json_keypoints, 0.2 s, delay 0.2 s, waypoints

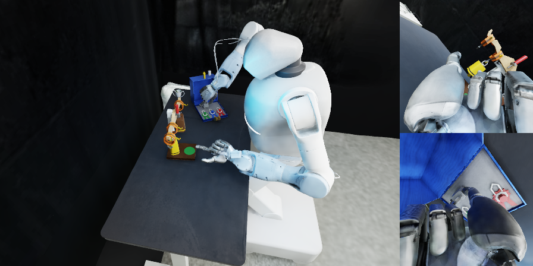R 394 -396 41, 18 -47 -87, -94 -35 0, 35, tips -55 -71 199, -52 -114 199, -27 -76 98, -7 -80 92, 11 -87 83. L 371 172 155, 82 42 39, 41 -91 11, 72, tips -58 56 200, -58 140 200, -22 76 100, -3 78 94, 16 85 83. Camera 309 932 973, 7 -74 -67, -100 -10 0
{"right": {"points": [372.8, -340.5, 145.2, 419.4, -386.8, 41.2, 368.1, -405.9, 41.1], "thumb": [-55.1, -71.4, 198.6], "index": [-51.8, -114.2, 199.3], "middle": [-27.4, -75.8, 98.3], "ring": [-7.0, -79.7, 92.4], "little": [10.6, -87.4, 83.4]}, "left": {"points": [272.5, 122.1, 108.7, 389.9, 131.0, 160.0, 352.3, 213.8, 150.1], "thumb": [-58.0, 56.3, 199.8], "index": [-58.2, 140.3, 199.9], "middle": [-22.1, 76.0, 99.8], "ring": [-2.7, 77.8, 94.5], "little": [15.8, 84.7, 83.5]}}

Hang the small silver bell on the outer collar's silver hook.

{"right": {"points": [372.4, -340.0, 168.0, 402.8, -392.5, 63.9, 384.1, -399.4, 63.9]}, "left": {"points": [272.6, 121.7, 108.0, 390.3, 129.5, 160.2, 351.6, 214.7, 149.6], "thumb": [-57.9, 56.6, 199.8], "index": [-58.1, 139.9, 199.9], "little": [15.7, 84.8, 83.4]}}
